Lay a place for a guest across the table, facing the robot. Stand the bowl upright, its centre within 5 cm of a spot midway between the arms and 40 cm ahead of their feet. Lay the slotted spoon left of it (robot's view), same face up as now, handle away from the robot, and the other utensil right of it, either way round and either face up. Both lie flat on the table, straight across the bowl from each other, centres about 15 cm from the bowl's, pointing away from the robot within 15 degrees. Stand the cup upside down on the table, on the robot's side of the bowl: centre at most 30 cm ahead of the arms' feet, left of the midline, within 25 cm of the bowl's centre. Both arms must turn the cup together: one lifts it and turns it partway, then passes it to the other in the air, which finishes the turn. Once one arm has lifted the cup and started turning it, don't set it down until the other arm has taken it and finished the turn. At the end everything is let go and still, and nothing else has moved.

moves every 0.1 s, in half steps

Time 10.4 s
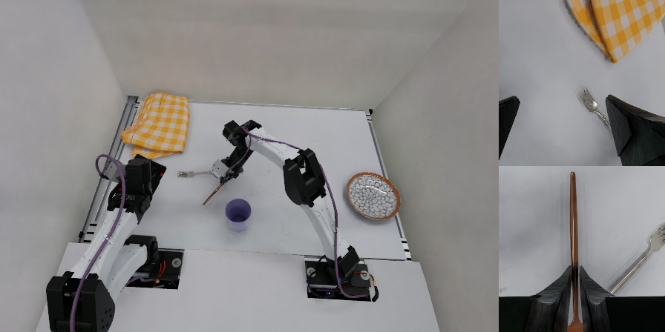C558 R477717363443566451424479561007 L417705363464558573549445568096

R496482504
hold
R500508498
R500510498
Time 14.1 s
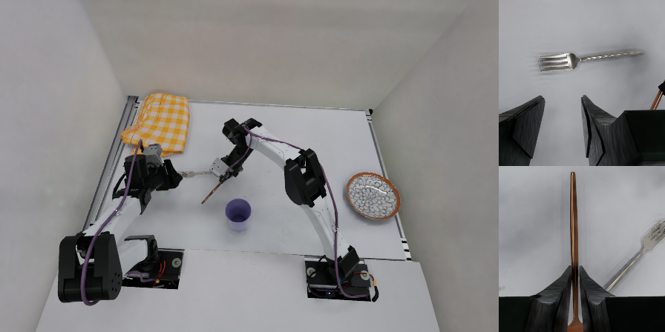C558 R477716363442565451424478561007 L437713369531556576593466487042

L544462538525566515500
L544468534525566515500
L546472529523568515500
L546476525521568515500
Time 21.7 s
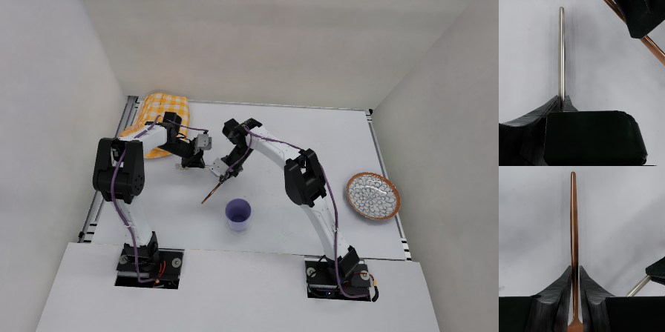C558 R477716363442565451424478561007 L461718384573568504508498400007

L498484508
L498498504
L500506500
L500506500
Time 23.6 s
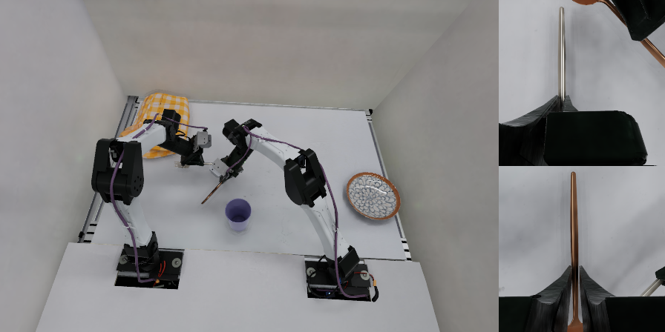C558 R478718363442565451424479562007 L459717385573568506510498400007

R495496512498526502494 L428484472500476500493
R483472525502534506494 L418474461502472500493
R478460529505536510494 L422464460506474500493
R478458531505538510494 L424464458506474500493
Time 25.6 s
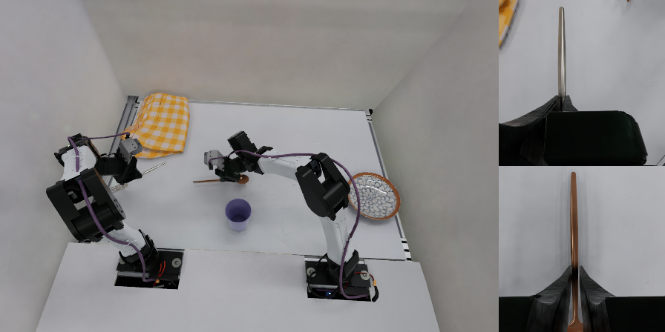C558 R475722371424565504498491600007 L408706366556570545565498424007

R473456556509570510494 L514486495506506500493
R473456556509570510494 L512486495506506500493
R473452556509570512494 L512486497506504498493
R477452557509572512494 L510490497
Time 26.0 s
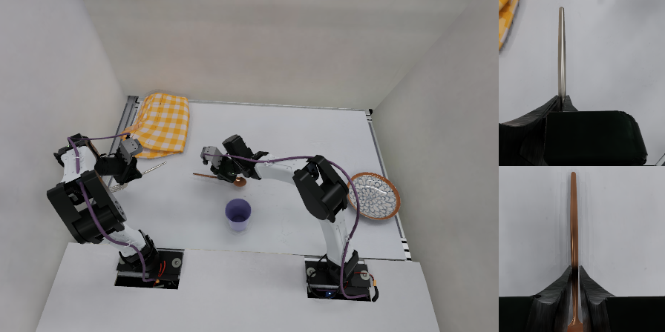C558 R473723374428567521521493597007 L408705365556569545563499423007

R479454557509572512494 L508494500
R481456557509572512494 L506498500
R479456559509572512494
R475454561511572513494
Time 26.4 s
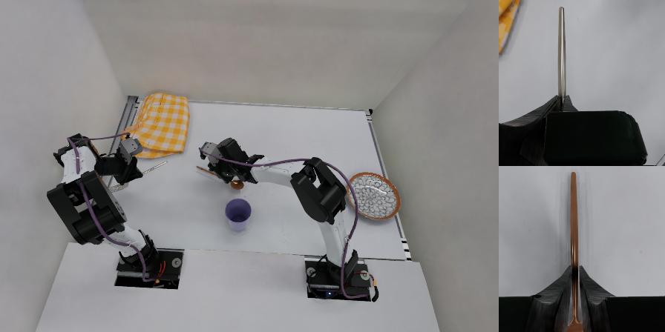C558 R472722377439568540550494586007 L409704365557568546563500422007

R472454566511574513494
R475464561509574512494
R481474557506574508494
R487480551504574506494
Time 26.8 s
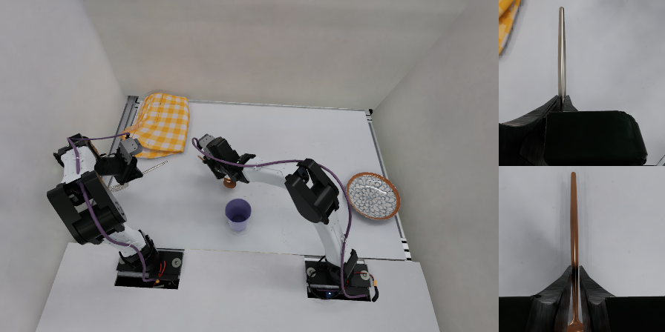C558 R469720382451567556572496569007 L409703365558568546563500422007

R489478551504574506494
R493478548504574506494
R495478546504574506494
R497480544504576504494
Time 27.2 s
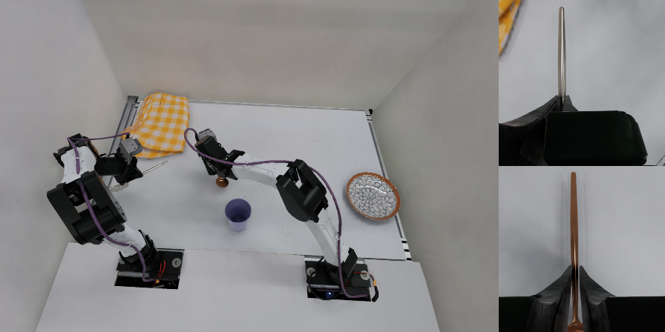C558 R467720387468569565589498546007 L409703365558568546563500422007

R500484540506574504494
R502488536506572502494
R510496529506568500494
R510500529506562500494
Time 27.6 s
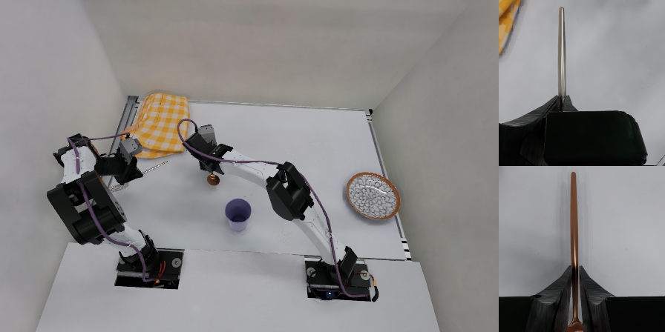C558 R465720391485570570598500520007 L409703365558568546563500422007

R515518523508550498494
R517534517508540496494
R517536511510528495494
R507524514514522497494
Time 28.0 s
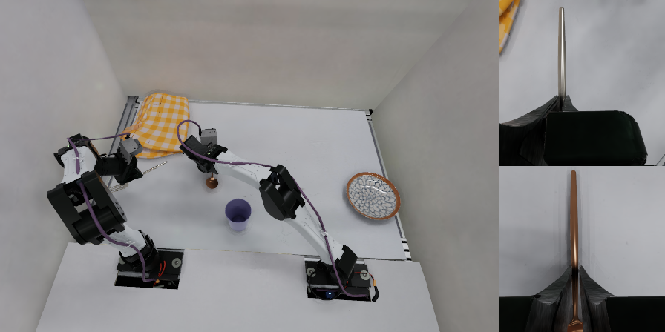C558 R466727391496573568600498507007 L409704365558568546563499422007

R501510516516516499494
R501514516516514499494
R501512516516512499494
R501512514516510497494
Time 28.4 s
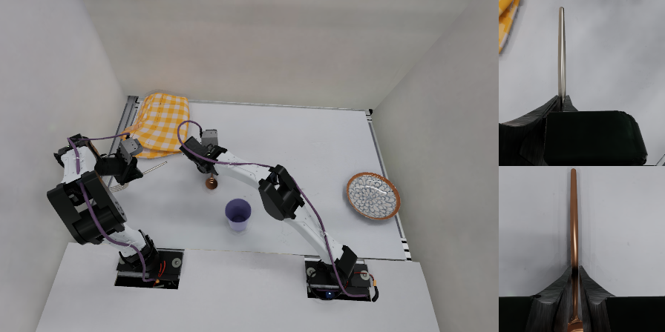C558 R466728392497572569600500504007 L409704365558568546563499422007

R501508512514510497524
R503504512514510497524
R503504512514510497522
R503504512514510497500
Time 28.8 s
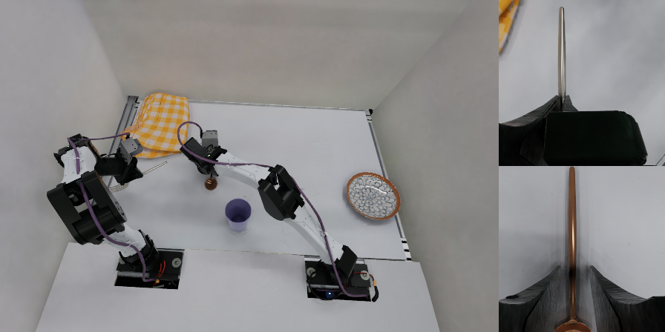C558 R466729392498572570600500503030 L409704365558568546563499422007

R501484512512508497500
R501470510510506497500
R503458510508506498500
R503448510506504498500
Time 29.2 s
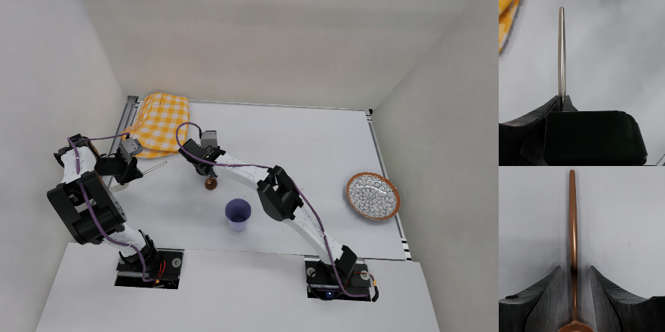C558 R466728393499570572600499502030 L409704365558568546563499422007

R505448510506504498500
R506456506504504498500
R508464504504504496500
R508464504
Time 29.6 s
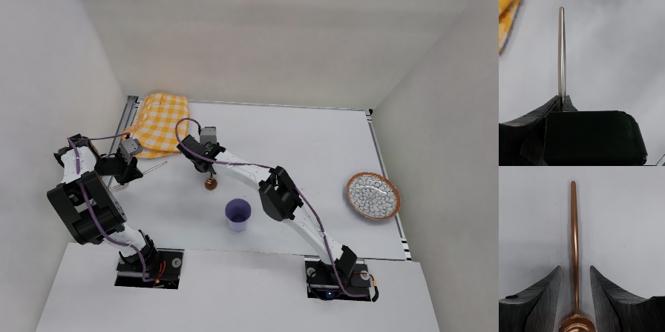C558 R466723393500569572600499501030 L409704365558568546563499422007

R506462506
R506466504
R506472504
R506478504
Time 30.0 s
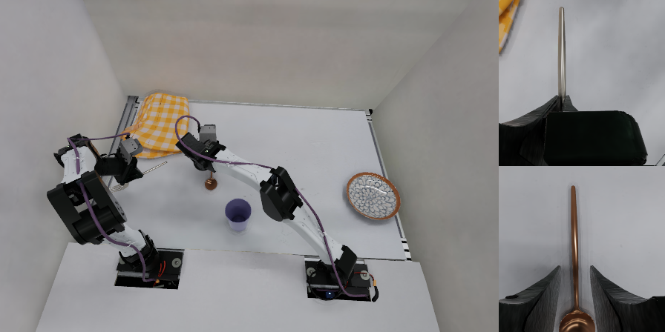C558 R466721393500569572600499501030 L409704365558568546563499422007

R506482504
R504482506
R504482506
R504482506
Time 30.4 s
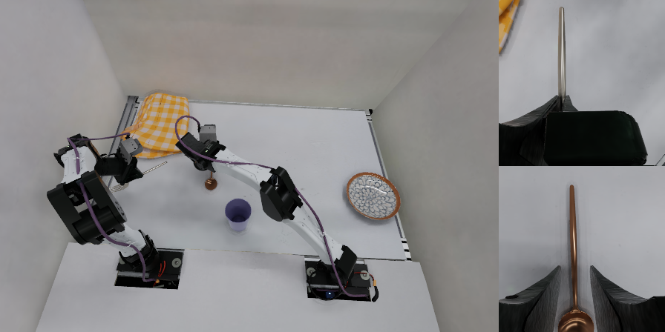C558 R466720393501569572600498501030 L409704365558568546563499422007

R502482506
R502486504
R500492502
hold
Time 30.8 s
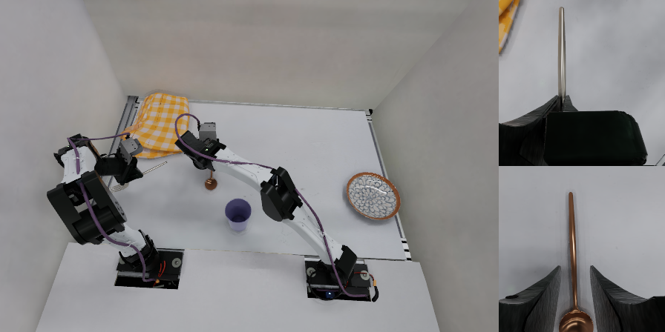C558 R466718394501568574600498500030 L409704365558568546563499422007

hold
hold
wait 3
R504486498 L524504505500496500493
R508470498 L549506509500492500493
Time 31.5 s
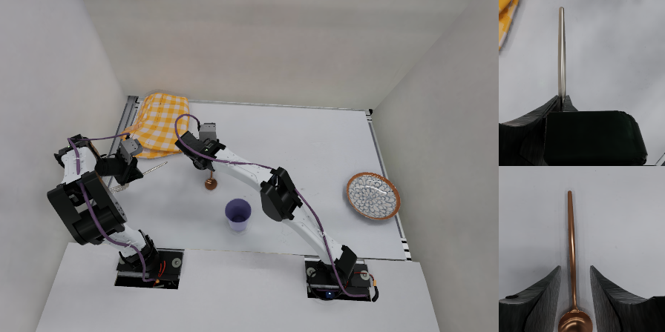C558 R467719394502568573600497500030 L411704365558568546564498423007

R533468486496500494500 L573506516500486500493
R559466477493500490500 L582502525500482500493
R582464467493500488500 L570502532500478502493
R596454464493500488500 L560504537500474502493
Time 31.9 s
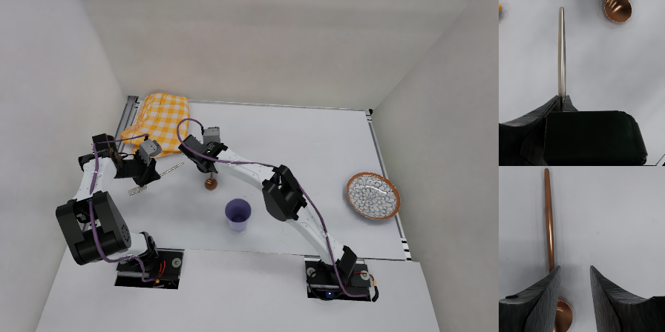C558 R474721388508572569599489500030 L426705365558567546566496425007

R581444479498502494500 L544506536500474502493
R577446484500502496506 L540504538502474504493
R585462483498500492506 L540502540504474504493
R603476474495500484505 L546500539504474504493
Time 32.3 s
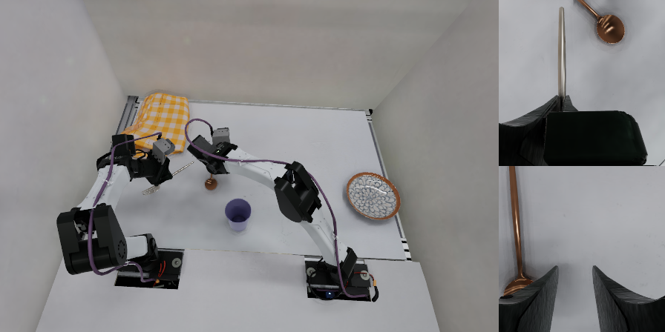C558 R485716383512573567599484500036 L436707366555568548571493430007

R579474485497500488500 L532498536506478504493
R575468486497500490500 L534494540508476504493
R581470481497500488500 L543496544508474504493
R602476470493500484500 L559498543508474504493
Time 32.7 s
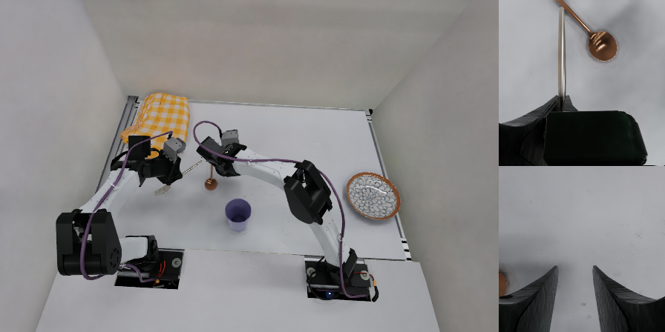C558 R495715379516575565598479500036 L444709368552569550575491434007

R587476479495500486500 L546494539510478503493
R589472479497500486500 L545492546510472503493
R593476475495500484500 L551494551510470501493
R608484464491500480500 L567498552510468501493
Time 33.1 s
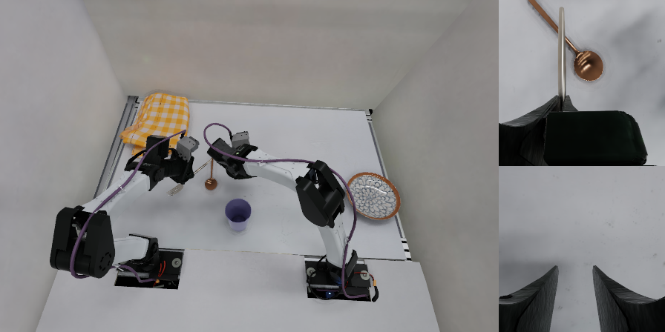C558 R506713375521575562596473500036 L455709369549569553578491439007

R589482473493500484500 L555498547510474501493
R591480473493500484500 L553494553510470501493
R594482469493498482500 L557488559514468499493
R610486460491498478500 L576486562514466499493
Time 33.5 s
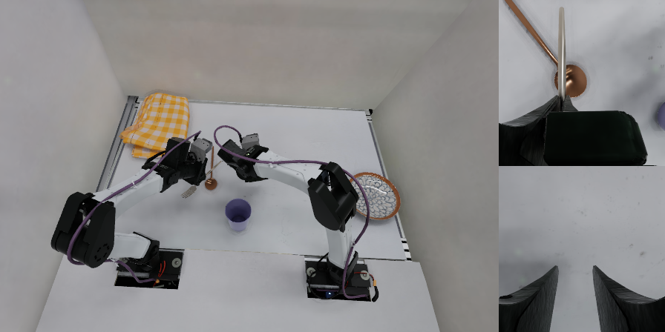C558 R516712371525576560595468501036 L464714369544572553583490445007

R594486469493500480500 L568476562518472497493
R594484471493500480500 L568466570520470495493
R596488466491500480500 L570464574522468495493
R612492456487500477500 L586468573520468495493
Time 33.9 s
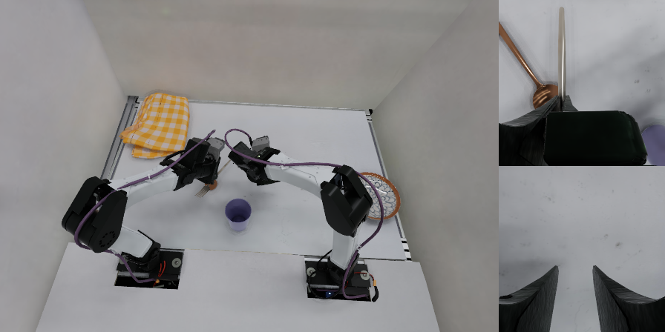C558 R525711368530576558593463501036 L473715372539573556587491451007

R596490464489500481500 L576468562520474495493
R594486467491498480500 L574470560520472493493
R596490462491498480500 L574470562520470493493
R612494454487498477500 L590472567520468493493
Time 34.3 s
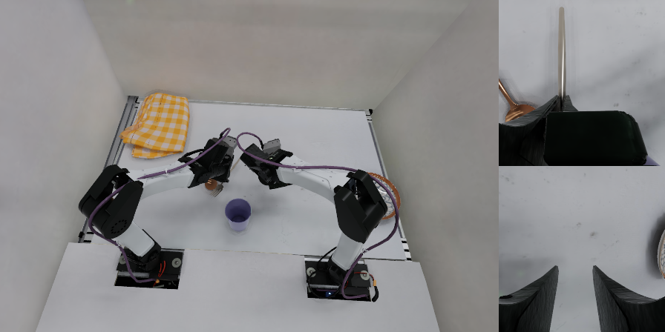C558 R536709364535576555590457502036 L484716374535573558590491457007

R594492463489500481500 L580472560518474493493
R594490463489498479500 L577472556518472493493
R596494458489498479500 L575472556518470493493
R609498450487498475500 L589476557516468495493
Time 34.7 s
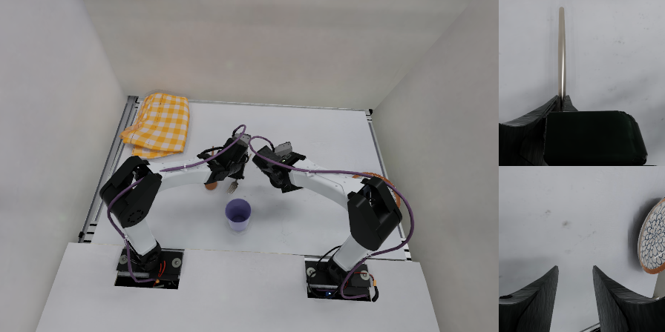C558 R549708359541575552587450503036 L498716379532571563593489465007

R594496459489500479500 L573482546514474497493
R592494461489498479500 L571486542512474497493
R594496459487498479500 L567488542512472497493
R609500450485498475500 L583486547512470497493
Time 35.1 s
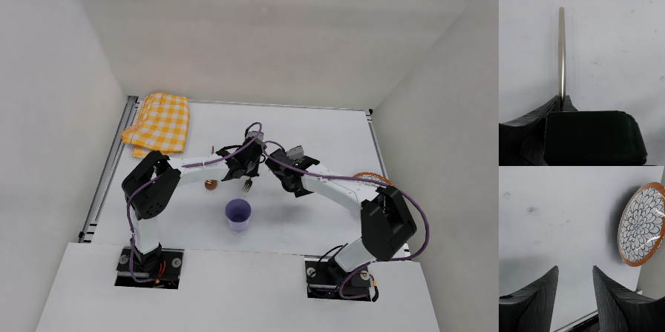C558 R561707355547573549583444504036 L510716382528571565595488472007

R592496459487498479500 L568486540514474497493
R590496459487498479500 L564488534512474499493
R590498457485496479500 L556490533512474501493
R605502448483498475500 L569488542512472499493
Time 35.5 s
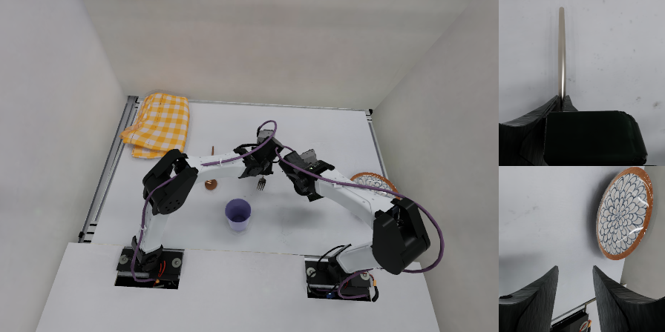C558 R572706350552572546579439506036 L521717384524571566597487479007

R588500457487498479500 L554490535512476499493
R584498459487496479500 L548492529512478501493
R584500459487496479500 L544492528512478501493
R597502452485496477500 L554490535512476501493
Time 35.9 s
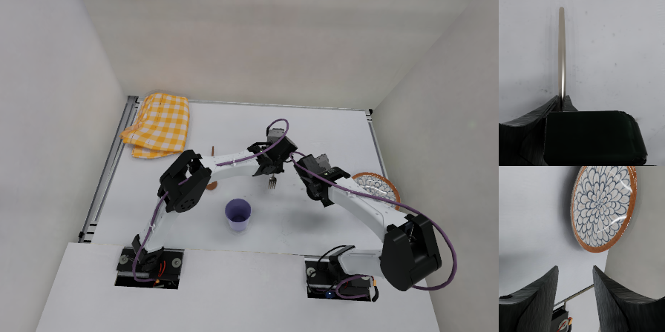C558 R584705345558570542574433507036 L530718386520571568598486485007

R582502461487498481500 L546490529512480501493
R578500466487496481500 L540498526512480503493
R578502466485494481500 L533504524510480503493
R584506461485494481500 L536504528512480503493
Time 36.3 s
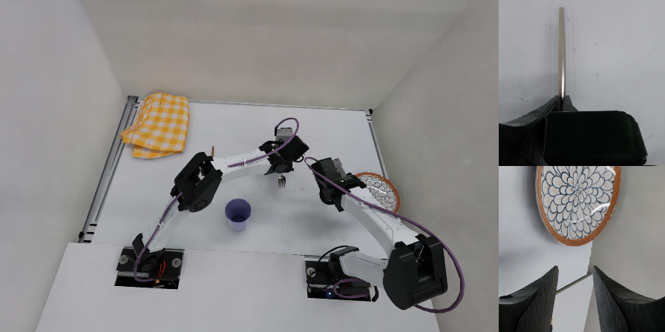C558 R596704340563567539570429509036 L538719388518571568598485490007

R584504459485496481500 L529522524512482503493
R574502466487494481500 L515538519512484503493
R549506479487492485500 L505538518512488503493
R529510486489492489500 L503532520514490503493
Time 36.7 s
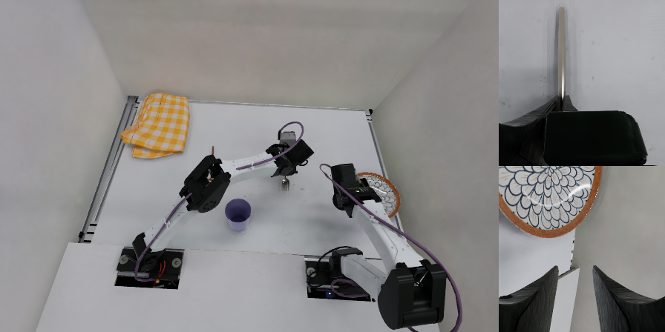C558 R606703336568564536565425510036 L540725388515572567599486493007

R512510495492492494500 L503522522516490501493
R506514494492494496500 L503522522516490501493
R506516492494496498500 L501518520516490501493
R505516490494498498500 L501514520516492501493
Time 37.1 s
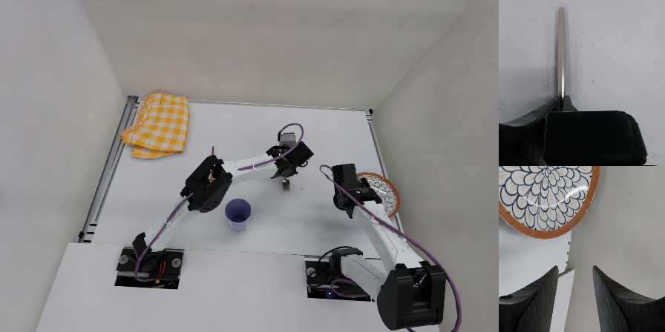C558 R607702336568563537563424513036 L541727388515572568599486494007

R506514492 L499512518514492503523
R502508496 L499510516512492503523
L499508514512494503521
L497508514512492503500
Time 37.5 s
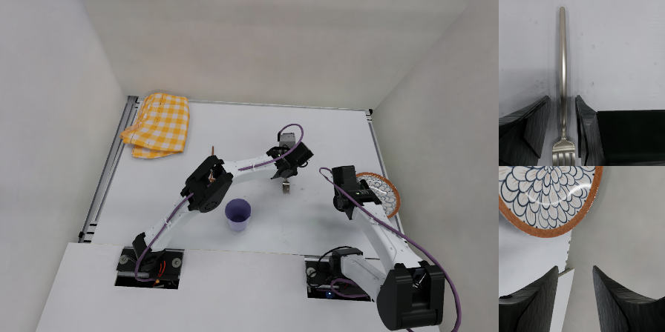C558 R607704336569563536562423516036 L541728389514570570599485495029

L497490512510494503500
L497474510508494504500
L498462508506496504500
L498452508506496502500
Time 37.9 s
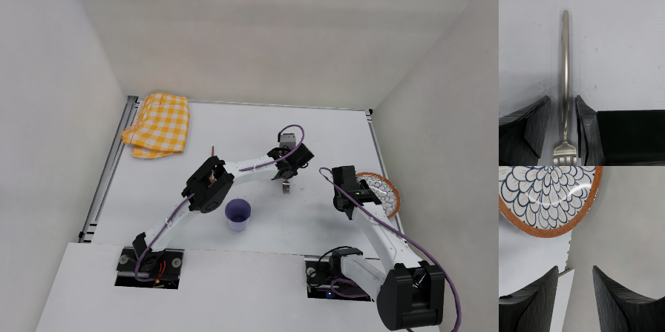C558 R607704336569563536562423516036 L540727390512569572599487496029

L500448508
L500454504
L500452504
L502446506
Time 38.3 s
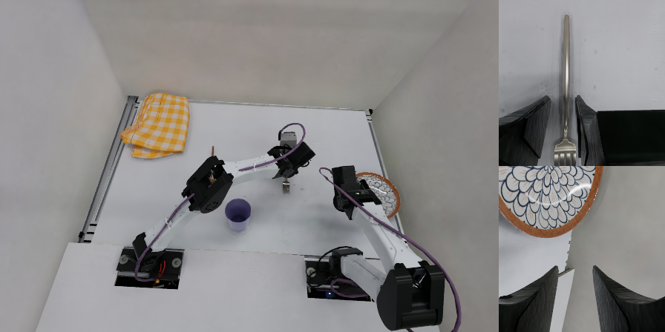C558 R607704336569563536562423516036 L540725390511569572599488496029

L502442506
L502446506
L502450504
L502452506
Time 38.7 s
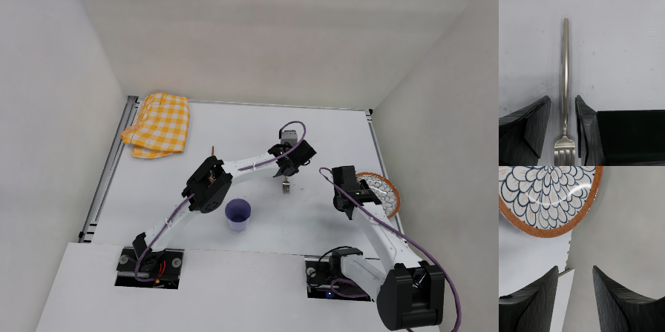C558 R607704336569563536562423516036 L540723390511569572599489496029

L502456506
L502458506
L502456506504500496500
L504458506504500496500
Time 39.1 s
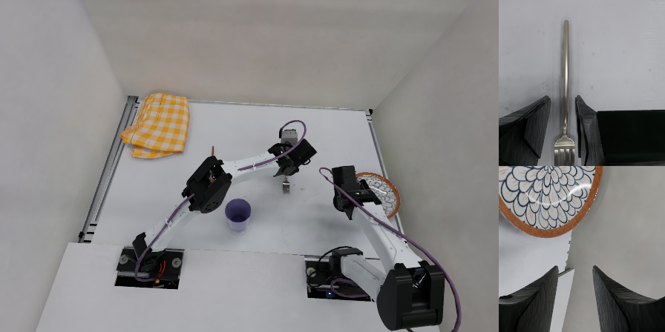C558 R607704336569563536562423516036 L540722390510569572599489496029

L502466504
L500470504
L500478502
L500480502
